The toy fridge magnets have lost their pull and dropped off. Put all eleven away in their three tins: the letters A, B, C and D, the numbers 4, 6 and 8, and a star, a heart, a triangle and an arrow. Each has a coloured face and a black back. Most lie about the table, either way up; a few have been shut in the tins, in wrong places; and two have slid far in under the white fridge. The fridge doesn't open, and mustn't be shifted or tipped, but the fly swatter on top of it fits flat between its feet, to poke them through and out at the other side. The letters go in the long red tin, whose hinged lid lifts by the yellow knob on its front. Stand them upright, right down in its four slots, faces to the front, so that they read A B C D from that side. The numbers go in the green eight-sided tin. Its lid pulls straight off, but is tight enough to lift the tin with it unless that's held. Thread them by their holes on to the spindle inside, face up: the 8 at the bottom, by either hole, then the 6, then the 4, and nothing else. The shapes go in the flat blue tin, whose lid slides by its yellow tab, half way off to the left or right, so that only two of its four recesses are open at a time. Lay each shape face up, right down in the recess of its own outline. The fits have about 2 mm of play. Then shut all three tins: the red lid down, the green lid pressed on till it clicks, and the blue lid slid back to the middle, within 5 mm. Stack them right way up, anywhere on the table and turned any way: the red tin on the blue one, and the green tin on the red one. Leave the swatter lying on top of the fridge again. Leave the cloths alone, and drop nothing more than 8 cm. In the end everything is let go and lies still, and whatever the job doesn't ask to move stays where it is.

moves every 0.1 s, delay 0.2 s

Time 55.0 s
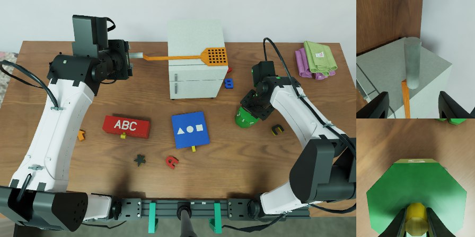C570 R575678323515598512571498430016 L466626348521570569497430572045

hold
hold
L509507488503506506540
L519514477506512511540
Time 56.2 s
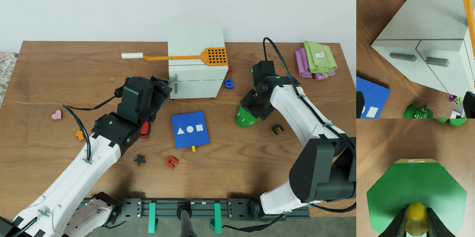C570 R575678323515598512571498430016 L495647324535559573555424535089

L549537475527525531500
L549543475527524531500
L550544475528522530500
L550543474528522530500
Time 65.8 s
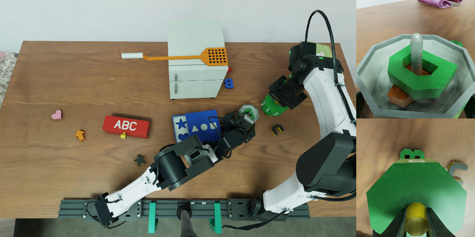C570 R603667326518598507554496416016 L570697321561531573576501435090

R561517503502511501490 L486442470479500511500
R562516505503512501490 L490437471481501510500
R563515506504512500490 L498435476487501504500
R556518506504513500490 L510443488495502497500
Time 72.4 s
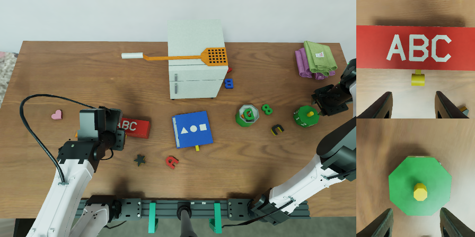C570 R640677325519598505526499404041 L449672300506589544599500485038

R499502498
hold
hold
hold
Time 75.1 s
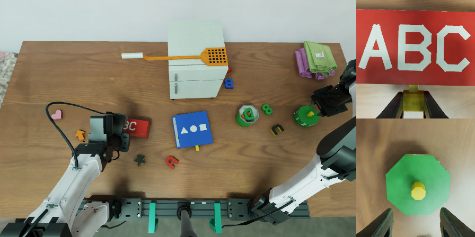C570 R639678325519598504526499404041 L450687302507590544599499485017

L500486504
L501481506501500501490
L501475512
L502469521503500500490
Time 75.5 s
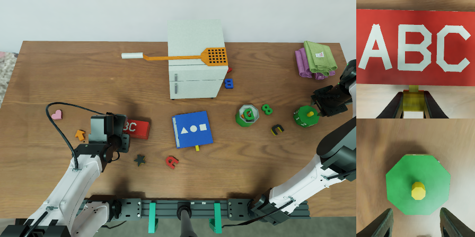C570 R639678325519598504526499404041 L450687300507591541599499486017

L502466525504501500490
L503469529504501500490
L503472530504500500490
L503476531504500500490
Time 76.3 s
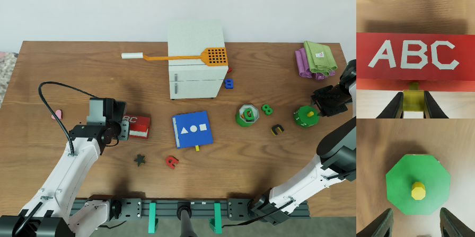C570 R639678325519598504526499404041 L451677310506592540599499486017

L504490532
L505494533502501500490
L505497532
L505501531500501500490
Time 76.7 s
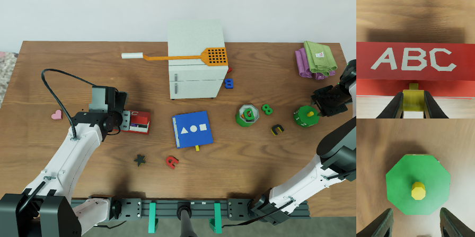C570 R639678325519598504526499404041 L452675318506591540599499486017

L504507528
L503511522
L502513515497501501490
L501513506496501501490
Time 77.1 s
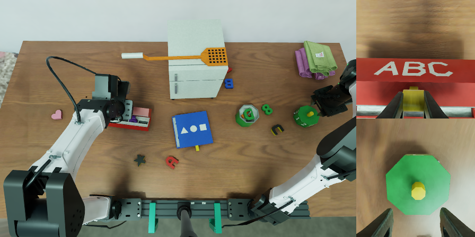C570 R639678325519598504526499404041 L453674329507590543599499486017

L501512501496501501490
L500512498496501501490
L500512498495501501490
L500512498495501501490
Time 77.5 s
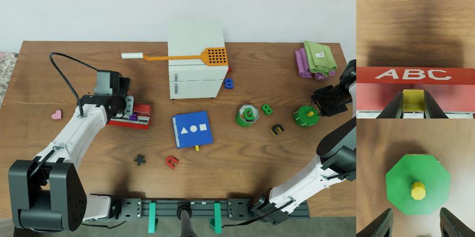C570 R639678325519598504526499404041 L454675331507590544599499486017

L500511497495501501490
L500511497495501501490
L500511497496501501490
L500511497496501501523
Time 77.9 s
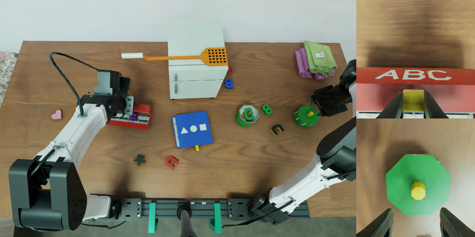C570 R639678325519598504526499404041 L454675331507590544599500486017

L500511496495501501523
L500510497496501501515
L500504500
L500498502
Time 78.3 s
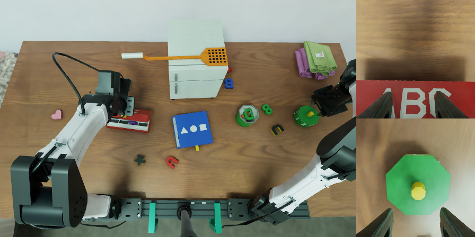C570 R639678325519598504526499404041 L453678330506592539599499486039

L501497502
L501497502
L500497502
L500495503
L500493505503500500500
L500484505
L500476504
L500462505
L500449509505500500500
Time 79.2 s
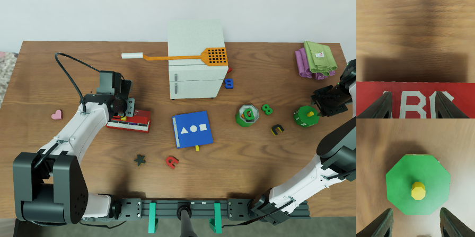C570 R639678325519598504526499404041 L453679328506593536599500486039

L499453497507500499500
L497465482507500499500
L494481460506500499500
L491497444503501499500
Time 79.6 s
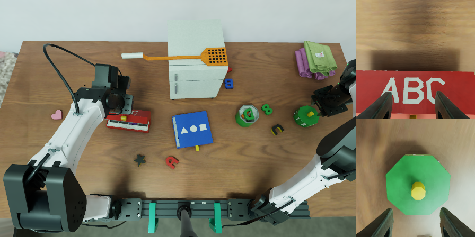C570 R639678325519598504526499404041 L453666325506591540599500486039

L491507440503501499500
L491511443505501499500
L492518448506500498500
L493523452507501498500
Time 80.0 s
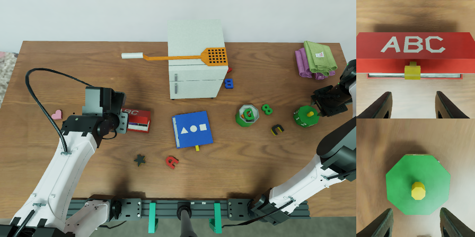C570 R639678325519598504526499404041 L451668307505590543599501485039

L495524461506500497500
L496521468505500497500
L499512483504501497500
L501505493502501498500
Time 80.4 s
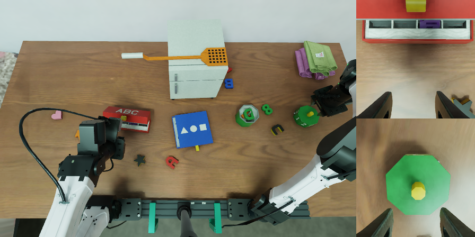C570 R639678325519598504526499404041 L448676292505587549599502486039

L502500499
L502501499
L502500499
L502500499
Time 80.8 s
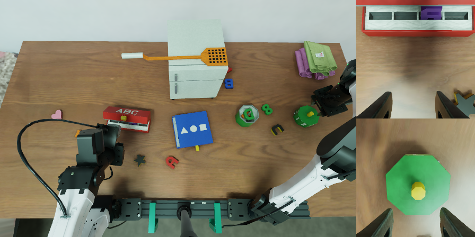C570 R639678325519598504526499404041 L448676291506586551599502486039

hold
hold
hold
hold
hold
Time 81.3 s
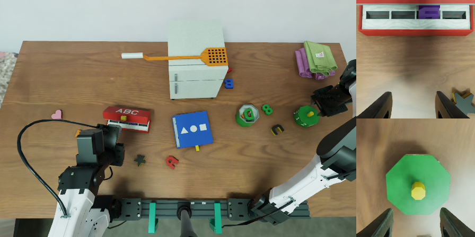C570 R639678325519598504526499404041 L448677290507586551599501485039

L501500508504500498500
L503498516509500497500
L505494526515500496500
L506491532518499496500
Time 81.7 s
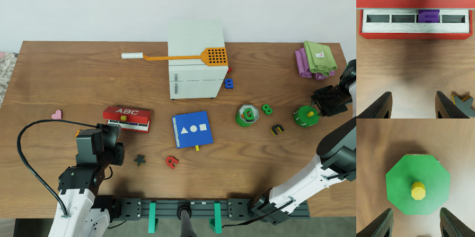C570 R639678325519598504526499404041 L448676293508582556599500485039

L506490534519499495500
L506493533517498495500
L506503525509499496500
L506510519503499497500
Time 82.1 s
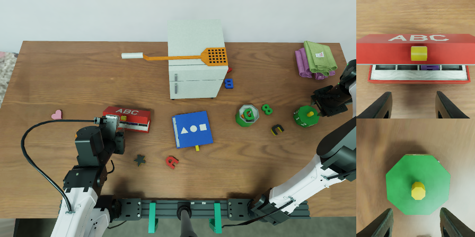C570 R639678325519598504526499404041 L449670309510561579599502486039

L506514516
L505513516
L504513513
L503508512
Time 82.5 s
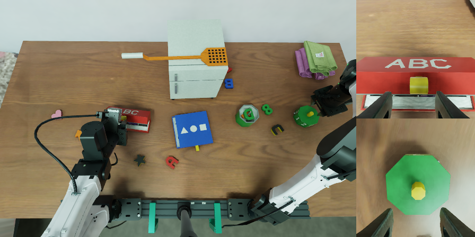C570 R639678325519598504526499404041 L450675314511561579599500485039

L502503509
L501500506
L502496505
L502496505
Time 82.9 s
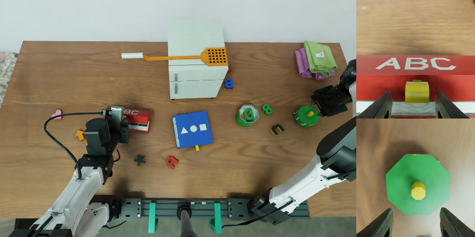C570 R639678325519598504526499404041 L451678315512562578599500485039

L501496505
L501496505
L500495505
L500495505
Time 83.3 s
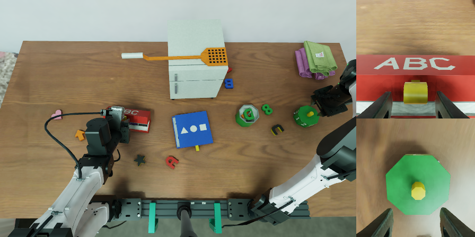C570 R639678325519598504526499404041 L451678315512562577599499485039

L499494505
L499495504
L500496503
L500498502
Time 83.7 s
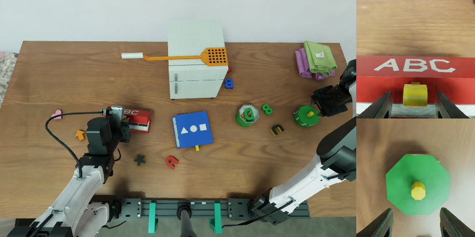C570 R639678325519598504526499404041 L451677316511562578599499487039

hold
hold
hold
hold
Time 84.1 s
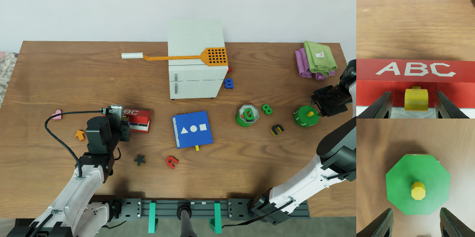C570 R639678325519598504526499404041 L451677317511561578599499487038

L500500500501501500495
L500500500501500500495
L500501499500500500495
L500503498499500500495
L500503498499500500495
L500503498499500500495
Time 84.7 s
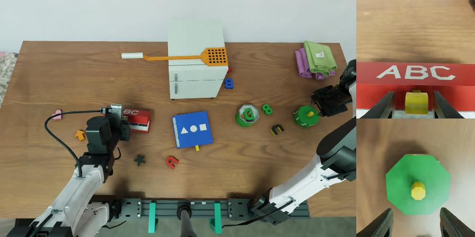C570 R639678325519598504526499404041 L451676317511560579599499487031

L500502498499500500495
L500503498499500500495
L500502498500500500495
L500502498499500500495
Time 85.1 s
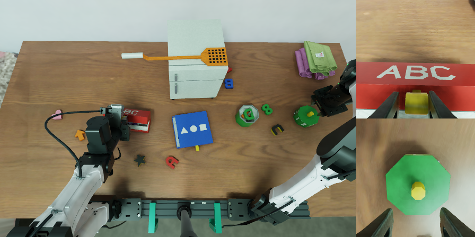C570 R639678325519598504526499404041 L451676317511560579599499487024

L500503498499500500495
L500502498500500500495
L499502498500500500495
L499502498499500500495
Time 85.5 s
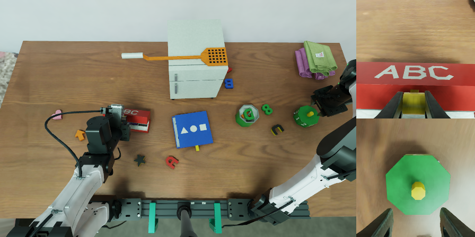C570 R639678325519598504526499404041 L451676317512560579599499486018

L499502498499500500495
L499502498500500500495
L500501499500500500508
L500500500
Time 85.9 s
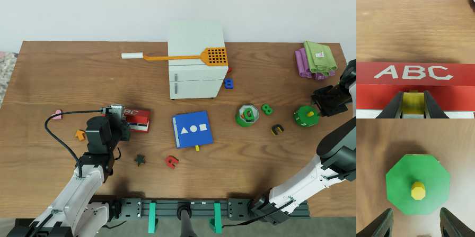C570 R639678325519598504526499404041 L451676317512560579599499486018

L501498502498501500500
L501496504496501501500
L502492509493501501500
L502488514492500501500
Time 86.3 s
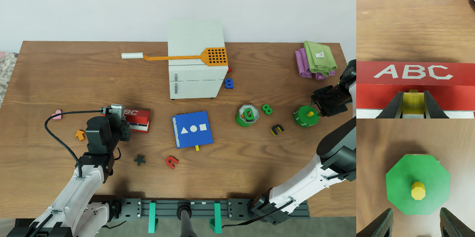C570 R639678325519598504526499404041 L451676317511564576599499486018

L502487520493500502500
L503485523494500501500
L504485525494500501500
L504486526494500501500
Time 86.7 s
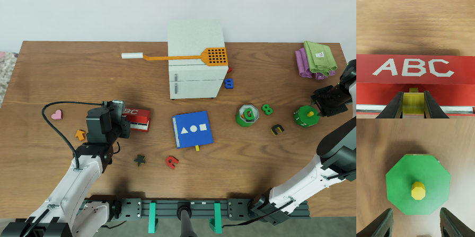C570 R639678325519598504526499404041 L451676319510574567599499486018

L505487527494500501500
L505491525493500501500
L504494524492500502500
L504496523492500502500
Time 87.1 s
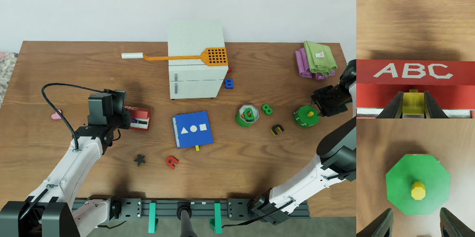C570 R639678325519598504526499404041 L452674325509580559599499486018

L504500522492500502500
L504502521491500502500
L504506520490500502500
L504508518490500502500
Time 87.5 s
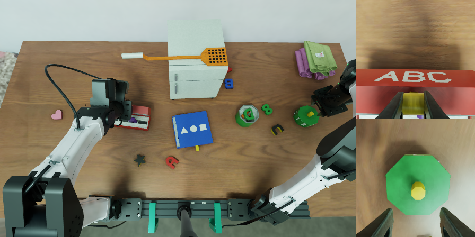C570 R639678325519598504526499404041 L453674331508587549599499486018

L503509515491500502500
L503510511492500501500
L502508507494500501500
L502506504496500501500
